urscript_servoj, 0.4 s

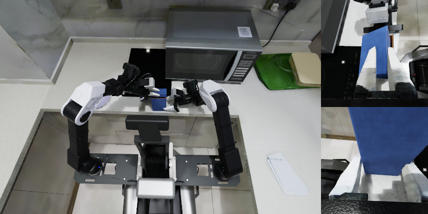R joints 21 140 -61 -30 62 -45, 358 -29 37, -3 94 -35, 100 3 0, 61. L joints -30 116 -72 -1 -42 45, 340 17 170, 15 -82 -56, -98 -3 -22, 18. Camera -147 -36 888, 49 3 -87, 4 -100 -2
servoj([0.3607, 2.4419, -1.0631, -0.5193, 1.0873, -0.7821]) # right
rq_move(101) # right
servoj([-0.5267, 2.0305, -1.2516, -0.0162, -0.7296, 0.7770]) # left
rq_move(210) # left

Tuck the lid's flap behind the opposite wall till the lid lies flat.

servoj([0.3668, 2.4410, -1.0554, -0.5360, 1.0876, -0.7825]) # right
rq_move(129) # right
servoj([-0.5298, 2.0282, -1.2254, -0.0509, -0.7139, 0.7744]) # left
rq_move(216) # left
